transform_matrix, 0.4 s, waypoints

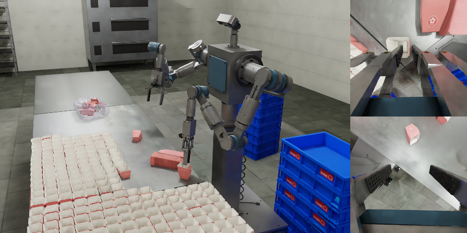R 328 -406 204, 19 5 -98, 60 -80 7, 92. L 342 193 79, 13 14 -98, -68 -71 -19, 22. Camera 947 1675 906, -32 -88 -34, -94 34 0
right matrix: 0.781 0.596 0.186 0.328 0.598 -0.800 0.049 -0.406 0.178 0.073 -0.981 0.204; gripper: 0.092
left matrix: 0.719 -0.682 0.132 0.342 -0.695 -0.706 0.139 0.193 -0.002 -0.192 -0.981 0.079; gripper: 0.022

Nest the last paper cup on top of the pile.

right matrix: 0.781 0.596 0.187 0.328 0.598 -0.800 0.049 -0.406 0.178 0.073 -0.981 0.205
left matrix: 0.718 -0.684 0.133 0.344 -0.696 -0.704 0.141 0.193 -0.003 -0.193 -0.981 0.097; gripper: 0.024
